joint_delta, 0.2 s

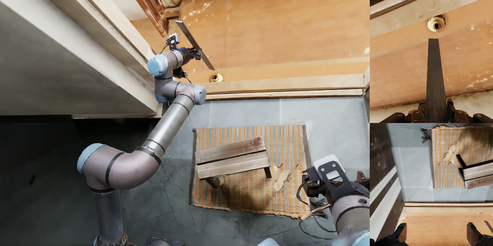R joints 45 -128 111 -94 -70 -40, 371 -333 688, 49 0 -87, 1 100 1, 88. L joints 76 -39 65 -159 -93 5, 940 162 402, 65 -23 -72, 33 94 0, 34. Camera 292 -207 1380, 27 35 -90, 10 -94 -34

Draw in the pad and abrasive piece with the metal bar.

L491429626450542453466
